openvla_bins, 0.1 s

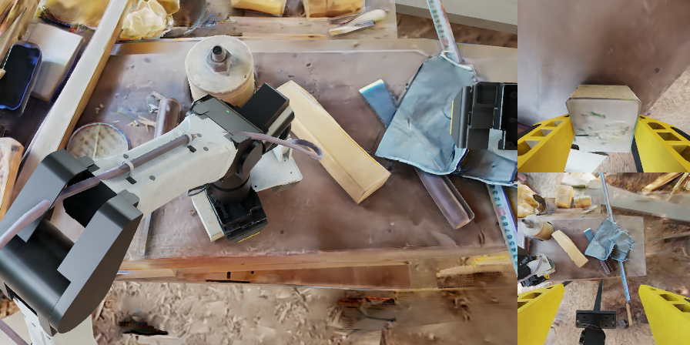R 271 -56 672, 0 -11 99, 100 4 0, 94. L -40 45 940, -1 36 93, 42 85 -32, 66. Camera 927, 0 -35 -94

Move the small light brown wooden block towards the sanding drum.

128 128 128 128 128 128 255 128 128 128 128 129 128 243
